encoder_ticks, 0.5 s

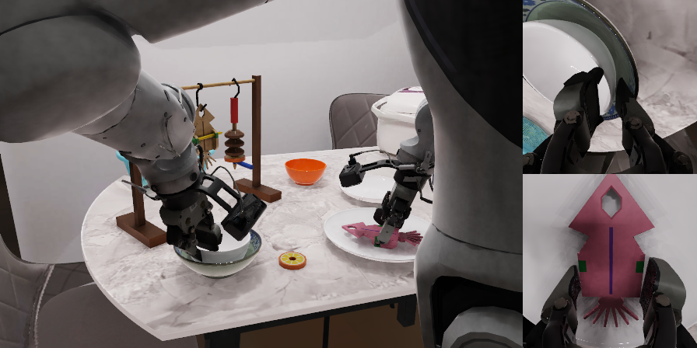R joints -73 -40 28 -127 -59 39 67, 222 -127 26, 26 14 -96, 50 -87 0, 63. L joints 44 -28 -21 -105 155 -41 35, 345 222 60, 12 -33 -94, -32 88 -35, 11. Camera -193 560 407, 71 -63 -32, -66 -75 0
1215,1596,2362,601,1378,2486,2811,63,2548,1726,1805,850,3808,1578,2444,11

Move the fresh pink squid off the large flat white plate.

1242,1608,2373,547,1374,2502,2880,45,2525,1754,1792,808,3792,1547,2466,0
